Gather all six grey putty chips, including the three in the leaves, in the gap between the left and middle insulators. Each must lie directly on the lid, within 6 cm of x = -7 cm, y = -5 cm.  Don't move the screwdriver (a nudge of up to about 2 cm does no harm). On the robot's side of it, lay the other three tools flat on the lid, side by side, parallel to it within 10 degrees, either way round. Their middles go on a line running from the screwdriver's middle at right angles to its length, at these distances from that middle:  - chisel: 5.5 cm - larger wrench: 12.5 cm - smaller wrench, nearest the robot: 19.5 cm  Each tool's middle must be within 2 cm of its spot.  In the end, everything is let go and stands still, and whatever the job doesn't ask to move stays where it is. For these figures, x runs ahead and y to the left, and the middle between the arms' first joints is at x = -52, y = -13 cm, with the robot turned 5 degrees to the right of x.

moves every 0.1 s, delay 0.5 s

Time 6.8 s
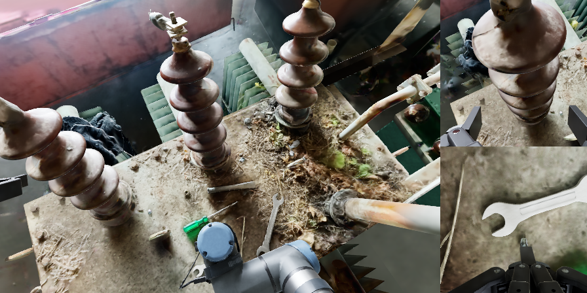C567 R501711254500600500402500480000 L403611281497587549600502503088

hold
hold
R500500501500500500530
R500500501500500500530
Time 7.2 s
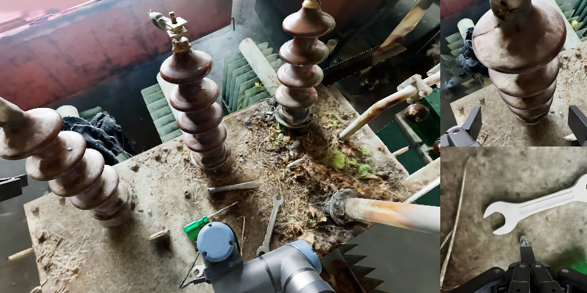C567 R501709254500600500402500480000 L403611281497587549600502503088

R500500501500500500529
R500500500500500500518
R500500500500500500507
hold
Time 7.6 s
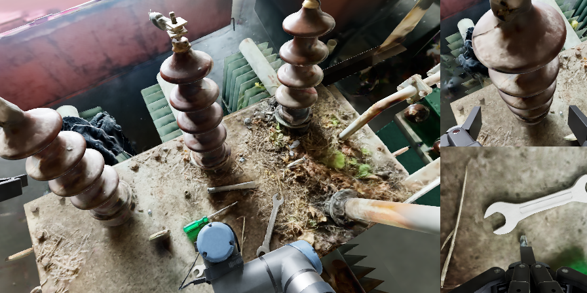C567 R501709254500600500402500480000 L403611281497587549600502503088

hold
hold
hold
hold
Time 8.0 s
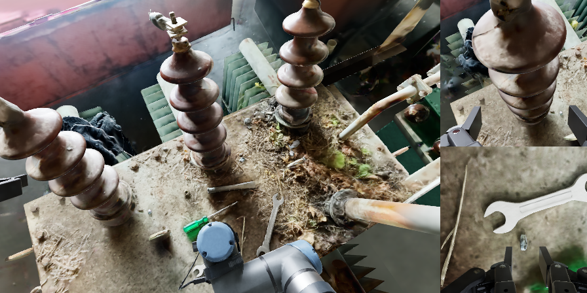C567 R501709255500600500402500480029 L403611281497587549600502503088

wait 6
R500506499500497500500
R501511498500494500500
R501510498500494500500
R501509499
R500510500
R500509500
R500507500
R500507501
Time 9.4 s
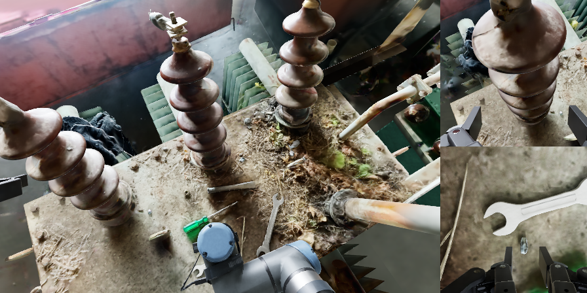C567 R501711254500600500403500476029 L403611281497587549600502503088

R500507500
R500505500
R500501500500500500470
R500500500500500500470
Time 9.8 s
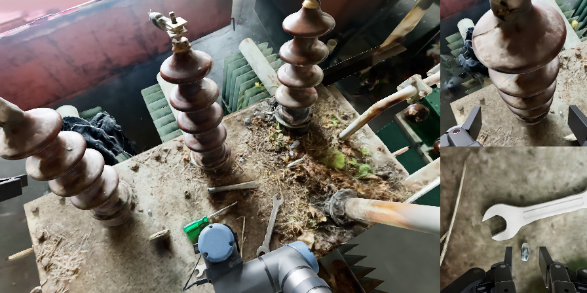C567 R501714254500600500403500474029 L403611281497587549600502503088

R500500500500500500470
R500499501501500500484
R500500501501500500492
R500500500500500500492
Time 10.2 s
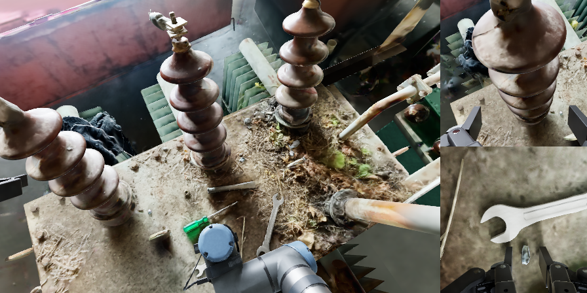C567 R501716254500600499403500474029 L403611281497587549600502503088

R500494500500501500492
R500488499
R499489501
R499489501
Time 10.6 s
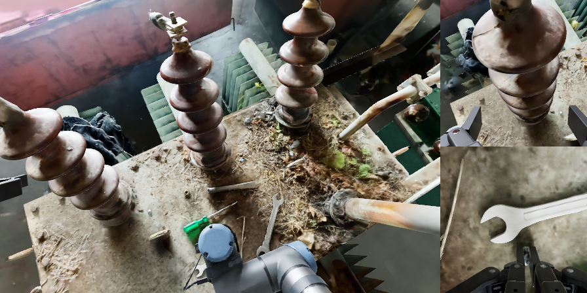C567 R501716254500600500403500474007 L403611281497587549600502503088

R500488501
R500482501
R500489501
R500494501
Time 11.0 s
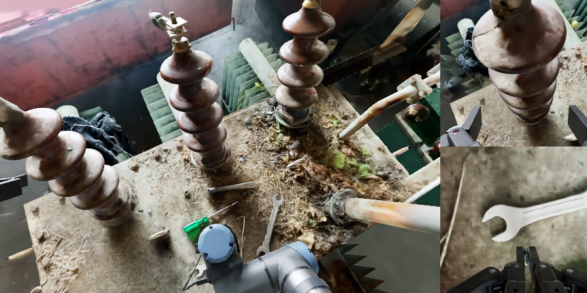C567 R501714254500600500403500475007 L403611281497587549600502503088

hold
hold
hold
hold
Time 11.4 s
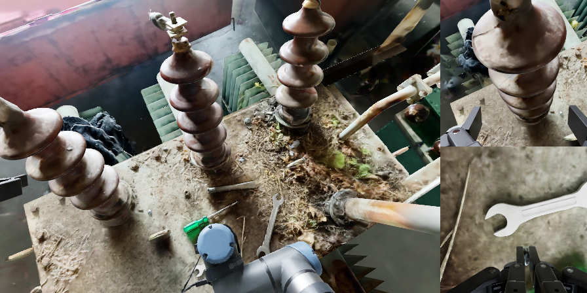C567 R501709254500600500403500475007 L403611281497587549600502503088

R497499505500498500492
R487495519500495500492
R473491537500492500492
R459489554500488500492
R447491564500485500492
R437496570500482500492
R430503570500482500492
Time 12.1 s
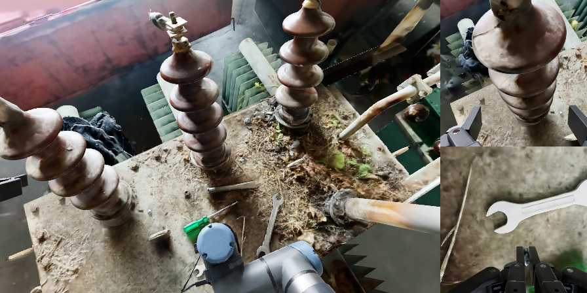C567 R501708255500600500403500474007 L403611281497587549600502503088

R428510565499482500492
R430515557499483500492
R437517545500485500492
R449517533500489500492
